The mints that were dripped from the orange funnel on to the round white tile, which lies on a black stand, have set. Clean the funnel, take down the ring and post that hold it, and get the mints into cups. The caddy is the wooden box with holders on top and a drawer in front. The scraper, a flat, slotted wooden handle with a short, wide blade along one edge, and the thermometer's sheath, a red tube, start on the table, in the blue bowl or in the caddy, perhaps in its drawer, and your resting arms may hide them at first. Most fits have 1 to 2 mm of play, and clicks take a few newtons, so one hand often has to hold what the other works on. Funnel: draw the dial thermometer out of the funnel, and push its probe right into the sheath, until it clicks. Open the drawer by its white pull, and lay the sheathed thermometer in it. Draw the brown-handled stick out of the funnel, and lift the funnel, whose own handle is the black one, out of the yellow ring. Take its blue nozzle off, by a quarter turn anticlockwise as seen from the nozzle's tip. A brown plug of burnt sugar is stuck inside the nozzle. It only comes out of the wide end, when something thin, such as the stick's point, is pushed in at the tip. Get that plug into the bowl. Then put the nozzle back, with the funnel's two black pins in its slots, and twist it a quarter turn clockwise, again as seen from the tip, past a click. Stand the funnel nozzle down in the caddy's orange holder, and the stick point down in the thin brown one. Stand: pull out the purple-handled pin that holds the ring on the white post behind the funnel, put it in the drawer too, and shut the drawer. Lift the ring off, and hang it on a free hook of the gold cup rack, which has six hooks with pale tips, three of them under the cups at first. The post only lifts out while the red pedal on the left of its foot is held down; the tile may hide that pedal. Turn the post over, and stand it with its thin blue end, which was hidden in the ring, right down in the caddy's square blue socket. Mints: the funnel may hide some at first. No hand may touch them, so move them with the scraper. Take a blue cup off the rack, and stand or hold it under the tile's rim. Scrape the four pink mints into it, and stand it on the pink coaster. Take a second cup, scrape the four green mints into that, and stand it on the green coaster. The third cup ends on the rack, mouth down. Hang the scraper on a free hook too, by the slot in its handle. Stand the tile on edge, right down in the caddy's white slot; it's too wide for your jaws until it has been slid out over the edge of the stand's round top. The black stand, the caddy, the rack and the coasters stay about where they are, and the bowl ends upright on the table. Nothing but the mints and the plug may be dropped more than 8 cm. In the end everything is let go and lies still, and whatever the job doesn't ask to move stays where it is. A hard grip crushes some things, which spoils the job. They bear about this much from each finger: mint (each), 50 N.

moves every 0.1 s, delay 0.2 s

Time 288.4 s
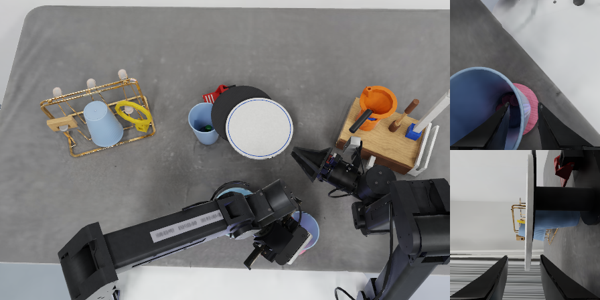C569 R535711330414498551500600503028 L530721277551583477435520427024

R501503500
hold
hold
hold
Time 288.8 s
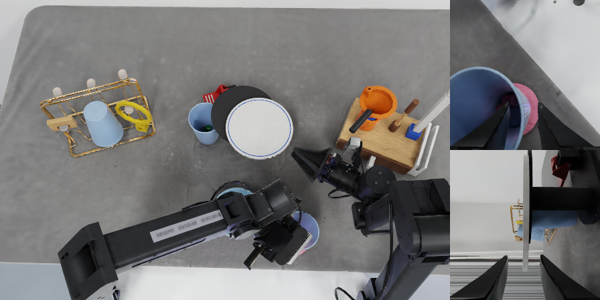C569 R535712331414499552500600502028 L530721277551583477435520427024

hold
R492500505 L493488503
R483500511500501501500 L487477505
R478500514 L480471511501500502500
R478500513 L477472515501500503500
R486500510 L481483511
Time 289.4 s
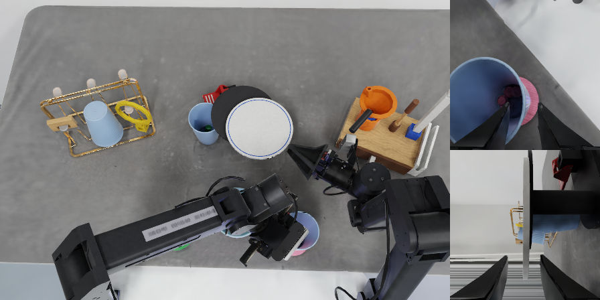C569 R531712333415499552499600502028 L527717280550584478436519426024

R492502506 L482493515501499504500
R493502505 L480498522502498506500
R491501504 L476499530503497507500
R494501503 L484501519502498505500
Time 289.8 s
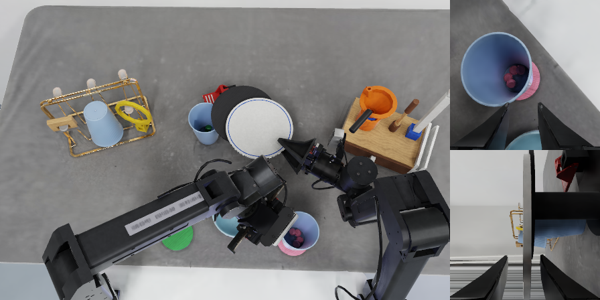C569 R526711336415498553499600501028 L520711286547586480437517424024

R497502501 L484502518502498506500
R499502501 L481500524503498506500
L476501529503497508500
L481502521503498506500
